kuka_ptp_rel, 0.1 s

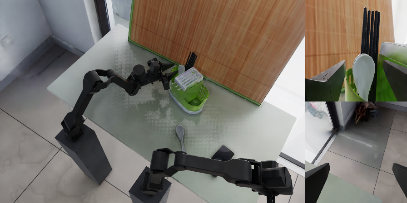R joints -66 93 89 -38 0 1, 188 -649 251, 30 -68 -67, -92 -40 0, 86. L joints -21 127 64 72 15 -10, 519 -20 161, 80 -59 15, -60 -79 13, 49. Camera -211 -385 1183, 43 29 -86, 56 -83 0

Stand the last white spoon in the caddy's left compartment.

R: GRIP(86.0)
L: PTP_REL {A1 -0.54, A2 -4.54, A3 -2.51, A4 -4.08, A5 -0.10, A6 -1.80}
L: GRIP(52.4)
